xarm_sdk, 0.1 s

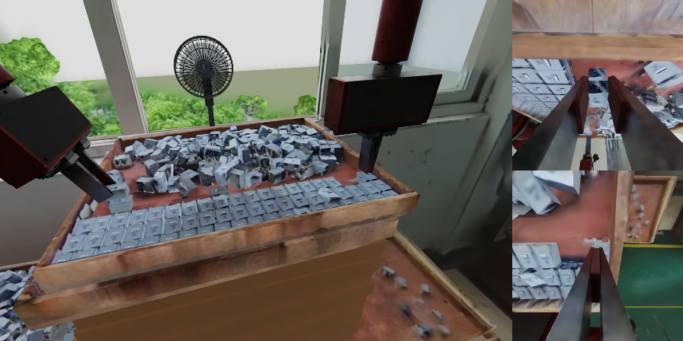R 411 -278 19, 0 0 -100, 3 -100 0, 0. L 442 154 22, 1 -41 -91, 100 4 -1, 19. Base. Head -14 30. Camera 85 -11 223, 85 -18 -49, -22 -97 -2
right.set_servo_cartesian([411.4, -277.6, 18.5, 179.9, 0.2, 1.8])
right.set_gripper_position(0)
left.set_servo_cartesian([441.9, 153.9, 22.0, -179.5, 24.3, 92.4])
left.set_gripper_position(177)
base.move(0.0, 0.0, 0.0)
head.move(-14.0, 29.9)

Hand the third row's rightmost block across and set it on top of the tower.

right.set_servo_cartesian([411.4, -278.2, 10.9, 179.9, 0.2, 1.8])
left.set_servo_cartesian([441.2, 154.0, 20.9, -179.5, 24.2, 92.4])
left.set_gripper_position(0)
